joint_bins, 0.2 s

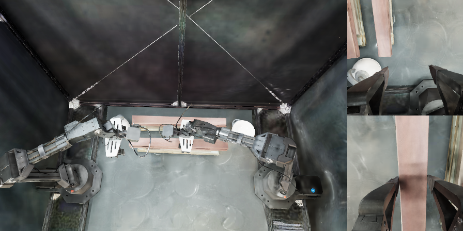R joints -24 19 0 6 57 -26, 180 -13 112, 0 26 -97, 100 0 -1, 41. L joints 27 -25 20 -5 83 28, 110 223 276, 0 -25 -97, -100 0 0, 62. Camera -190 11 1251, 41 1 -91, 3 -100 0

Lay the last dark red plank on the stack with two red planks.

128 128 129 128 128 128 114 128 128 128 128 128 128 253
